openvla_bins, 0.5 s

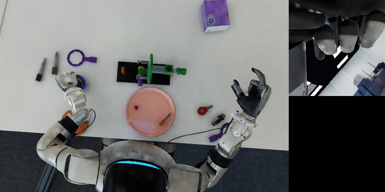R 288 -54 642, -45 -84 30, -70 54 46, 46, tips -16 -67 127, -16 -127 125, -1 -82 78, 13 -84 74, 29 -88 66. L -281 -39 889, 0 13 99, -44 -89 12, 71, tips 13 45 136, 11 136 134, 20 80 83, 32 82 74, 44 86 63. Camera 899, 0 -12 -99

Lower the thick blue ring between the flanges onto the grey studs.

128 128 128 128 128 128 144 128 128 128 128 128 128 128 128 128 128 128 128 128 128 128 128 128 130 128 128 128 86 128 128 128 128 128 128 128 128 128 128 128 128 128 128 128
